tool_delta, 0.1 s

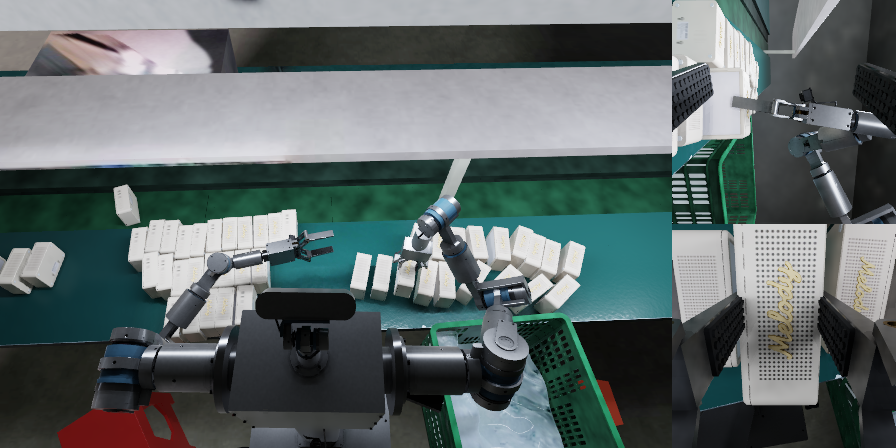R 258 1192 591, 4 99 16, 98 -1 -21, 46. L 10 1105 640, 97 0 25, 0 -100 0, 92. Camera 1352, 1 84 54, 100 -2 0

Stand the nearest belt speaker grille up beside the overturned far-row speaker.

R498500513500501500454 L500500498500500500502
